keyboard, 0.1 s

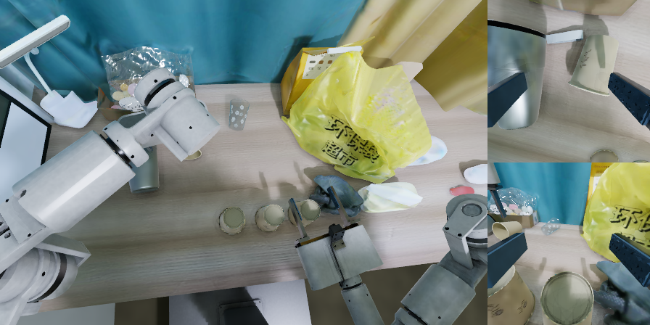R 220 581 110, -30 12 95, 95 0 31, 94. L -128 603 253, -13 98 17, 94 6 35, 94. Camera 704, 9 94 32, 100 -10 0

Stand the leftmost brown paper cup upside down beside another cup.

R> x1 L> d8 r3 w11 i3 e4 l3
